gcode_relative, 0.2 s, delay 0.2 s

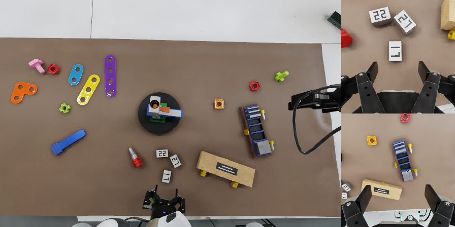R 544 -358 333, 0 1 -100, -8 -100 -1, 88. L 272 11 74, 40 -9 -91, -20 -98 0, 74. Camera 459 9 765, 16 -2 -99, 0 -100 2

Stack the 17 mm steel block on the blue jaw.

T2 G91 G1 X0.2 Y0.2 Z-0.4 A0.0 B0.0 C0.0 S74.7
